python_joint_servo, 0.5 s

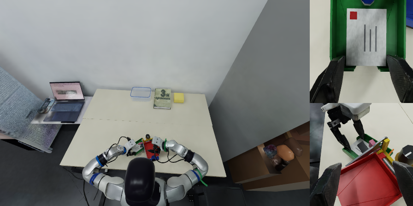R joints -56 -65 41 -28 66 37 27, 257 -5 165, 16 85 -50, 98 -18 0, 60. L joints -40 71 -33 -28 -67 62 -10, 260 124 64, 32 -43 -85, -81 -59 -1, 49. Camera -48 -63 1021, 62 3 -79, 2 -100 -2
right.servo_j([-0.971, -1.128, 0.717, -0.490, 1.147, 0.639, 0.474])
right.gripper.move(0.060)
left.servo_j([-0.699, 1.239, -0.578, -0.490, -1.169, 1.080, -0.171])
left.gripper.move(0.049)

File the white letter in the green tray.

left.servo_j([-0.713, 1.228, -0.579, -0.488, -1.181, 1.106, -0.163])
left.gripper.move(0.065)
